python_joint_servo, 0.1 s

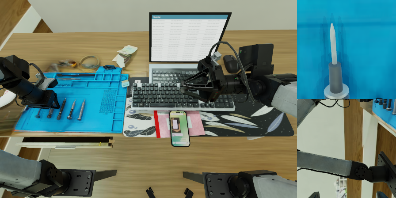R joints 6 82 48 -17 -80 40, 268 -107 215, 1 99 -13, -1 -13 -99, 37. L joints 25 106 65 -50 0 25, 284 431 17, -1 0 -100, 0 -100 0, 43. Camera 56 -5 551, 45 2 -89, 2 -100 -1
right.servo_j([0.097, 1.431, 0.840, -0.294, -1.404, 0.699])
right.gripper.move(0.037)
left.servo_j([0.434, 1.846, 1.132, -0.870, -0.005, 0.436])
left.gripper.move(0.043)

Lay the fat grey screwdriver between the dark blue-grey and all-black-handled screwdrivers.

right.gripper.move(0.038)
left.servo_j([0.432, 1.784, 1.210, -0.993, -0.003, 0.434])
left.gripper.move(0.044)
